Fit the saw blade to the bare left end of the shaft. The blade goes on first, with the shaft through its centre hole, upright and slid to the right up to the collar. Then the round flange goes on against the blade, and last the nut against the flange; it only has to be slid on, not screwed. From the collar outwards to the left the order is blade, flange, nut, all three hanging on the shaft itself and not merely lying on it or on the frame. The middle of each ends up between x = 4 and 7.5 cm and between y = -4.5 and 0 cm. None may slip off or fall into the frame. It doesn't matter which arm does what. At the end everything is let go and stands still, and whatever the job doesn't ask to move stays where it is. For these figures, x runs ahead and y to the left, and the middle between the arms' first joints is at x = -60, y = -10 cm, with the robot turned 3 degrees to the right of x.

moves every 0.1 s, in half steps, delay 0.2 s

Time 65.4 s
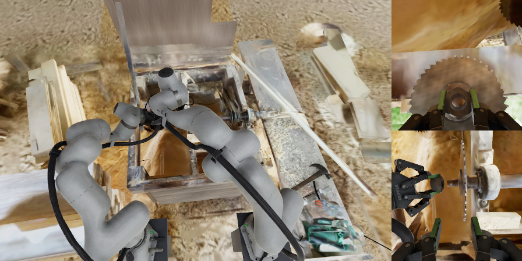C561 R471767428500600504599499512050e536679327 L460807434575565508489500599039e391697333

L514500501
L512500501
L512500501
L520500502
L526498502
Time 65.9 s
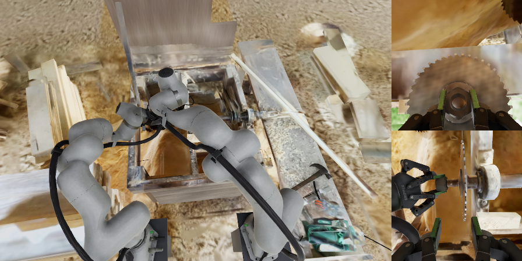C561 R471767428500600504599499512050e536679327 L462808434575566508489500599039e392697334

L532498503
L534498503
L510498503
L502498500
L508498501
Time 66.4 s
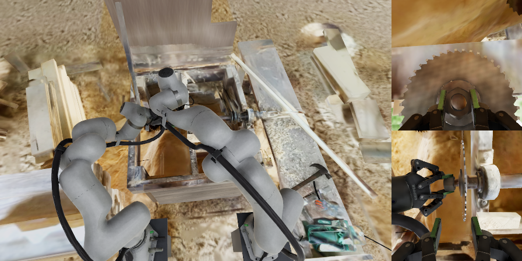C561 R471767428500600504599499512050e536679327 L468808434575566508489500599039e394698335

L514498501
L512500503
L510500503
L506500503
L504498500
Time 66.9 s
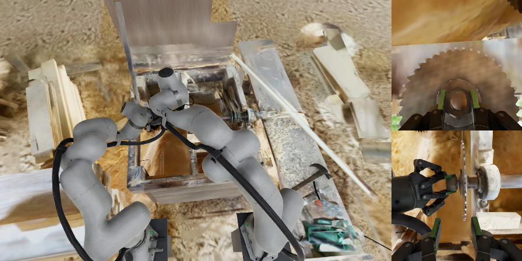C561 R471767428500600504599499512050e536679327 L470808435575566508489500599039e395698336

hold
hold
L502498500500500500531
L502498500500500500531
L502498500500500500531
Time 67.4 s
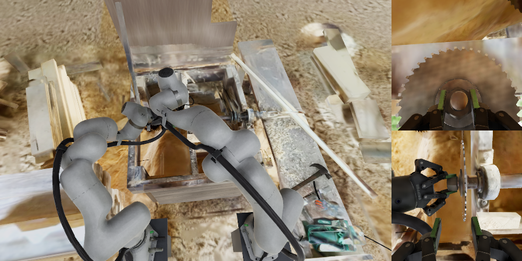C561 R471767428500600504599499512050e536679327 L470808435575566508489500599039e395698336

L498502500500500500524
L496502500500500500515
L498502500500500500505
hold
hold
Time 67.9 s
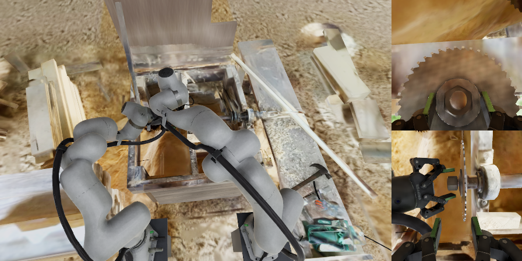C561 R471767428500600504599499512050e536679327 L470807435575565508489500599070e394697335

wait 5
L482492498
L462486495
L449472491
L449466487
L453454490
L451446489
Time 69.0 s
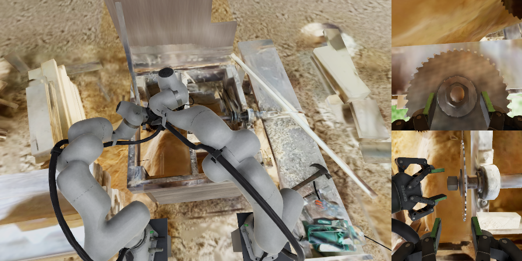C561 R471767428500600504599499512050e536679327 L461803434575565508489500599070e391694332

L447440489
L447440487
L471468491
L494492495
L510506499e510496505
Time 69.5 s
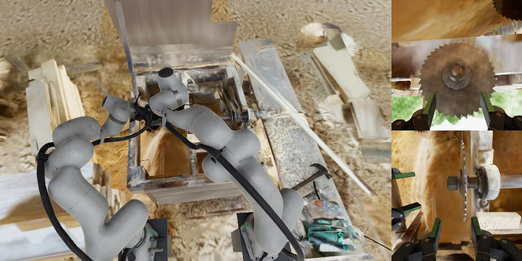C561 R471767428500600504599499512050e536679327 L448789432575565508489500599070e388686325

L504502502e510494503
hold
hold
hold
hold
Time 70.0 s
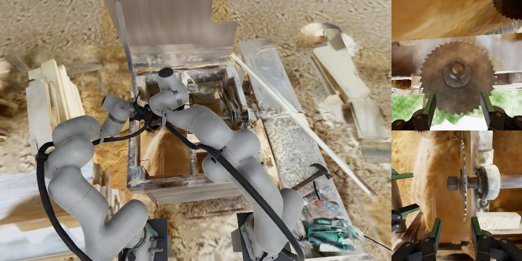C561 R471767428500600504599499512050e536679327 L449790432575565508489500599070e389686326

hold
L522522500500500500486
L544542504500500500486
L535538507500498500489
L531534509
L528530507
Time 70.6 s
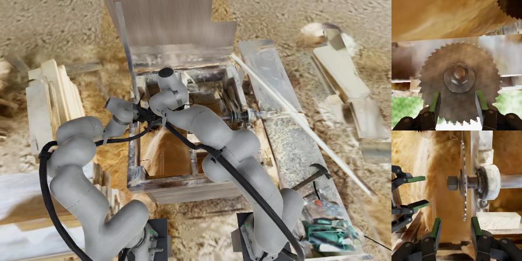C561 R471767428500600504599499512050e536679327 L456796433576565508489501599055e390688328

L532530505
L531530509
L521520508
L524524504
L520522506
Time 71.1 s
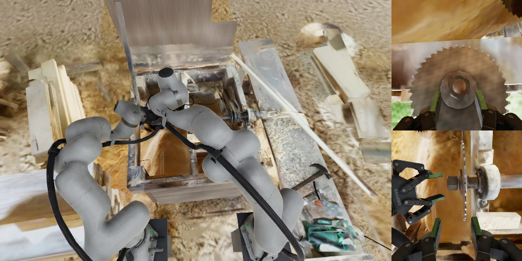C561 R471767428500600504599499512050e536679327 L463802433576565508489501599055e392693332

L514514505
L510508505
L514510503
L510508505
L508506505
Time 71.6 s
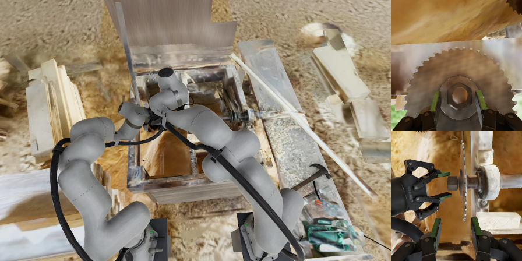C561 R471767428500600504599499512050e536679327 L468806434576565508489501599055e394696334

L506506503
L512508503
L514508505
L508506505
hold
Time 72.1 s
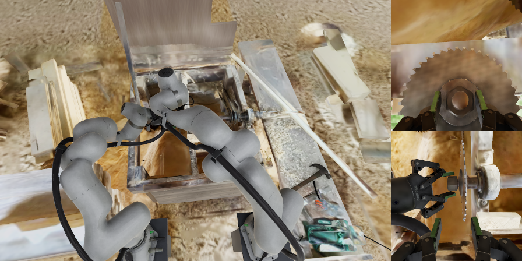C561 R471767428500600504599499512050e536679327 L470808434576565508489501599055e395697336

hold
hold
hold
L500500502500500500460
L500500500500500500460
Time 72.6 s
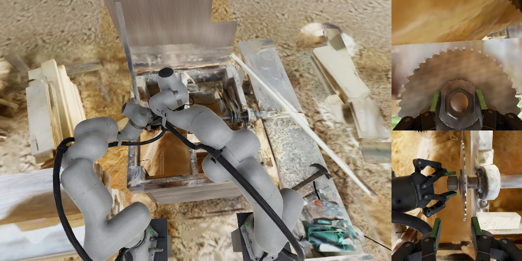C561 R471767428500600504599499512050e536679327 L470808435575565508488501599055e395697336

L500498500500500500460
L500498500500500500460
L500498500500500500461
L500498500500500500461
L500498500500500500461
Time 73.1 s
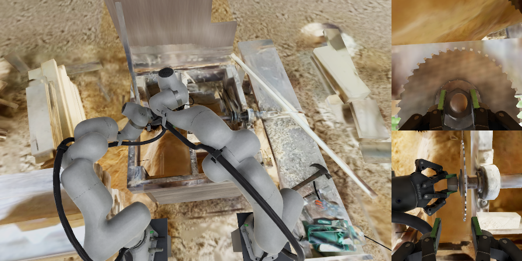C561 R471767428500600504599499512050e536679327 L470808435575565508488501599039e395698336

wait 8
L502500498
L504500498
L506500501
L504502502
hold
hold
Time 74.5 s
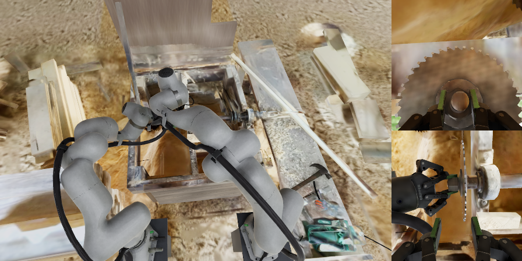C561 R471767428500600504599499512050e536679327 L471808435576565508489501599039e395698336

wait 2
L502502500500500500531
L502500500500500500531
L500500500500500500531
L500500500500500500524
L500500500500500500515
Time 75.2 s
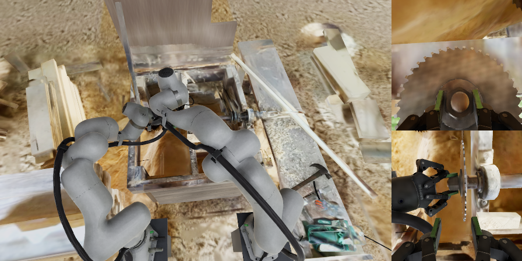C561 R471767428500600504599499512050e536679327 L471808435575565508489501599055e396698336

L500500500500500500505
hold
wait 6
L480494498
L462486497
L449472491
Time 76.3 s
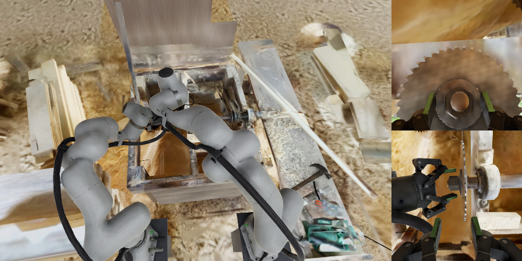C561 R471767428500600504599499512050e536679327 L471808435575565509488500599070e395696335

L451466487
L453454488
L451446489
L447440489
L447442489
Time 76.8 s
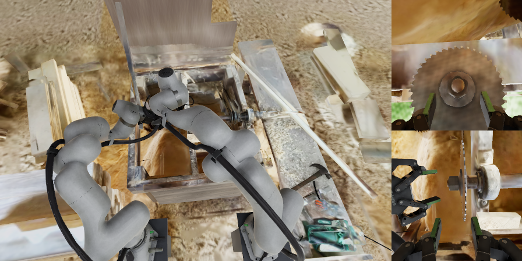C561 R471767428500600504599499512050e536679327 L457798434575565509488500599070e391691330

L473468491
L496492496e504488496
L510508497e508498505
L504504502
L496498500
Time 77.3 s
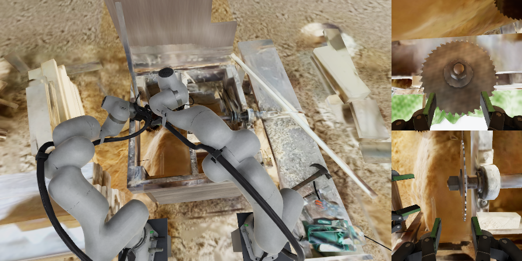C561 R471767428500600504599499512050e536679327 L451791432576565508489501599070e389685325

L496500498
hold
hold
hold
hold
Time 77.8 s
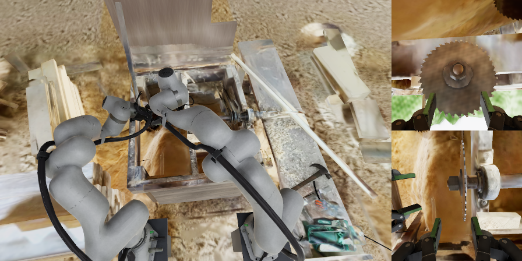C561 R471767428500600504599499512050e536679327 L450790432575565508488501599070e390685326

hold
hold
hold
hold
hold
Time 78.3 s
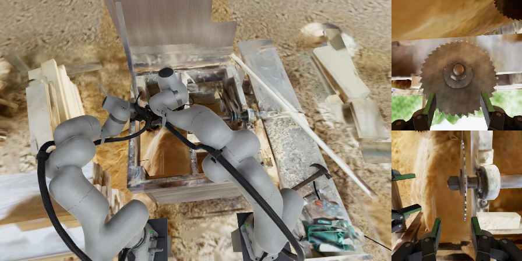C561 R471767428500600504599499512050e536679327 L450790432575565508488501599070e390685326

hold
hold
hold
hold
hold
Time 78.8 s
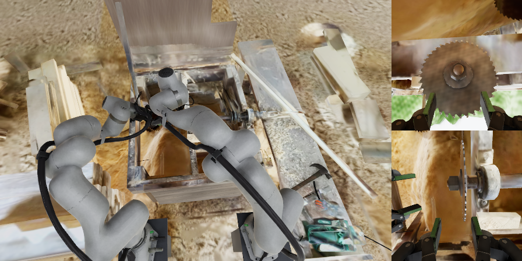C561 R471767428500600504599499512050e536679327 L450790432575565508488501599070e390685326

done
